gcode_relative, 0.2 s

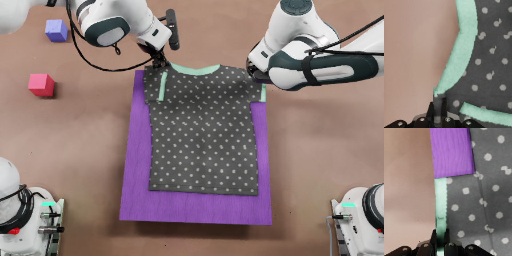R 407 -223 118, 0 -1 -100, 9 100 -1, 12. L 470 113 123, 2 -22 -97, -99 -11 0, 12. Camera -96 7 1032, 34 1 -94, 0 -100 -1

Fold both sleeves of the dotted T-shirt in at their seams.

T1 G91 G1 X0.0 Y2.1 Z7.0 A-2.5 B-0.6 C0.1 S0.0
T2 G91 G1 X0.0 Y0.0 Z0.0 A0.0 B0.0 C0.0 S0.0
